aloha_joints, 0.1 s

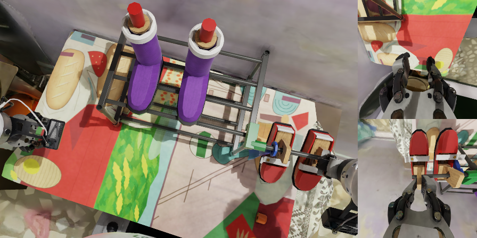R joints -104 65 86 -124 -118 -12 -19, 370 -318 277, 25 -2 -97, -7 100 -4, 11. L joints 18 13 9 -122 69 -40 -11, 245 372 170, 17 -30 -94, -98 -8 -16, 39. Camera 221 -5 960, 21 7 -98, 30 -95 0
[0.307, 0.222, 0.165, -2.130, 1.200, -0.706, -0.188, 0.33, -1.822, 1.143, 1.497, -2.162, -2.052, -0.204, -0.340, 0.09]

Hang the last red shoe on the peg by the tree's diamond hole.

[0.307, 0.222, 0.165, -2.130, 1.200, -0.706, -0.188, 0.33, -1.833, 1.153, 1.527, -2.173, -2.028, -0.226, -0.331, 0.00]
